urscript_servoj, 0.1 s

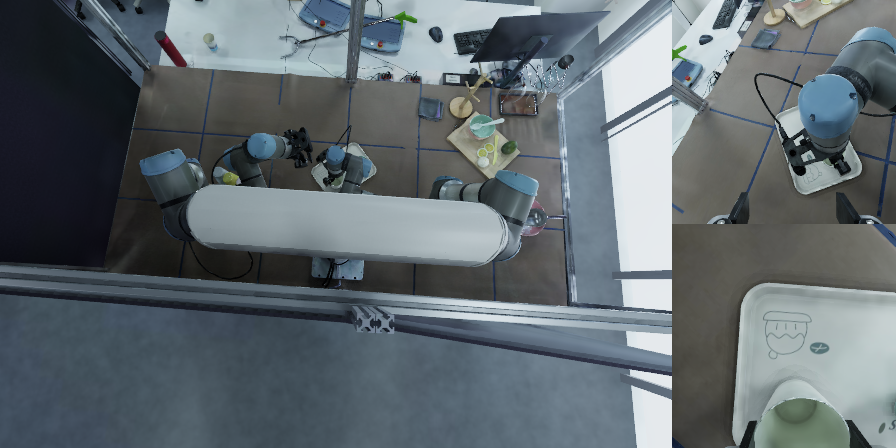R joints 21 -37 85 -96 104 30, 364 41 87, 0 -1 -100, 69 -72 0, 76. L joints -35 -121 -147 -71 -100 -1, 358 166 435, 37 -33 -87, -90 -35 -25, 77. Camera -145 16 1581, 18 1 -98, 6 -100 1
servoj([0.3749, -0.6543, 1.4910, -1.6795, 1.8215, 0.5290]) # right
rq_move(35) # right
servoj([-0.6024, -2.1047, -2.5653, -1.2468, -1.7402, -0.0097]) # left
rq_move(32) # left

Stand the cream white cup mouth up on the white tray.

servoj([0.3736, -0.6541, 1.4936, -1.6788, 1.8200, 0.5288]) # right
rq_move(151) # right
